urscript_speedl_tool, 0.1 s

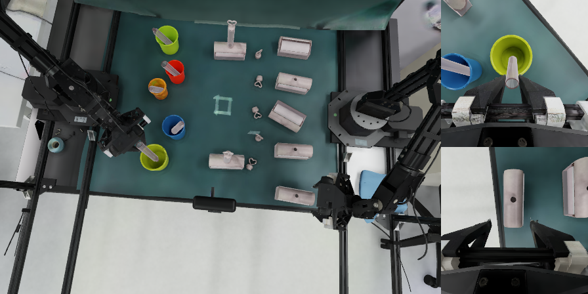R 290 808 5, -42 90 7, 17 1 98, 66. L -235 795 165, 35 88 -33, -72 2 -69, 20. Camera 901, 1 98 20, 100 -1 0

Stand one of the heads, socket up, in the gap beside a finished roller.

speedl(in_tool([-0.001, 0.006, 0.093, 0.00, 0.00, 0.00]), a=5) # right
rq_move(0) # right
speedl(in_tool([0.023, -0.006, -0.143, 0.00, 0.00, 0.00]), a=5) # left
rq_move(255) # left
